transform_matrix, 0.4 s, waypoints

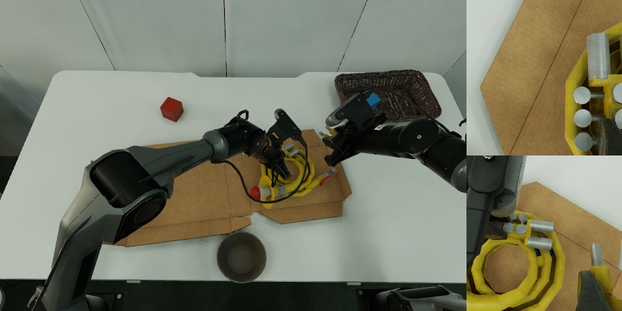R 351 -221 200, 56 31 -77, 61 -78 13, 32. L 359 -103 89, 26 -41 -88, -85 -53 -1, 14. Camera -1 17 750, 49 -1 -87, -2 -100 0
right matrix: 0.561 0.614 0.555 0.351 0.543 -0.779 0.313 -0.221 0.625 0.126 -0.771 0.200; gripper: 0.032
left matrix: 0.457 -0.850 0.262 0.359 -0.747 -0.526 -0.406 -0.103 0.483 -0.010 -0.876 0.089; gripper: 0.014

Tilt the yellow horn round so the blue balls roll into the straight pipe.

right matrix: 0.561 0.614 0.556 0.351 0.542 -0.780 0.314 -0.221 0.626 0.125 -0.770 0.200; gripper: 0.018
left matrix: 0.456 -0.850 0.265 0.360 -0.745 -0.527 -0.409 -0.104 0.487 -0.010 -0.873 0.090; gripper: 0.000
